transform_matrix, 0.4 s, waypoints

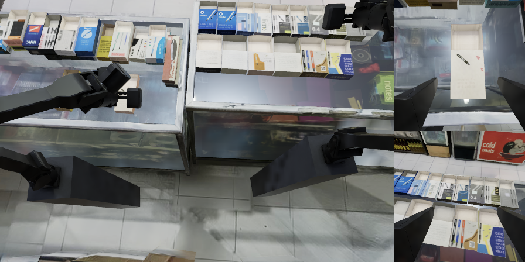R 353 -469 256, 73 1 -68, 0 -100 -1, 86. L 237 228 77, 45 -7 -89, -15 -99 0, 81. Camera -159 -5 833, 32 -2 -95, -8 -100 -1
right matrix: 0.679 0.002 0.735 0.353 -0.005 -1.000 0.008 -0.469 0.735 -0.009 -0.678 0.256; gripper: 0.086
left matrix: 0.880 -0.153 0.450 0.237 -0.136 -0.988 -0.070 0.228 0.455 0.001 -0.890 0.077; gripper: 0.081

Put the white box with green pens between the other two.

right matrix: 0.679 0.002 0.734 0.353 -0.005 -1.000 0.008 -0.469 0.734 -0.009 -0.679 0.256
left matrix: 0.877 -0.144 0.458 0.384 -0.128 -0.990 -0.067 0.237 0.463 0.000 -0.886 0.087
